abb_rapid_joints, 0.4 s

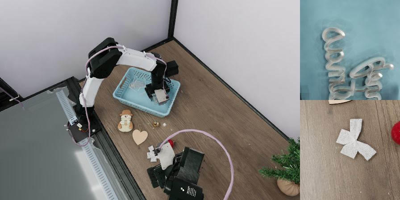R joints 33 60 51 -56 -25 -42, 157 -119 158, 8 56 -83, 99 -16 -2, 94. L joints -13 119 84 -55 6 89, 370 200 21, -2 -10 -100, -98 21 0, 72. Camera 29 -214 832, 31 44 -84, 82 -57 0
T_ROB_R: MoveAbsJ [33.2,60.1,51.0,-56.4,-24.5,-42.1], vmax, fine, tool0;
T_ROB_R: g_MoveTo 93.6;
T_ROB_L: MoveAbsJ [-13.4,119.0,84.5,-55.0,6.3,89.2], vmax, fine, tool0;
T_ROB_L: g_MoveTo 71.7;

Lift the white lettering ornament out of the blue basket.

T_ROB_R: g_MoveTo 94.0;
T_ROB_L: MoveAbsJ [-14.3,119.2,83.0,-54.8,6.1,88.1], vmax, fine, tool0;
T_ROB_L: g_MoveTo 71.3;
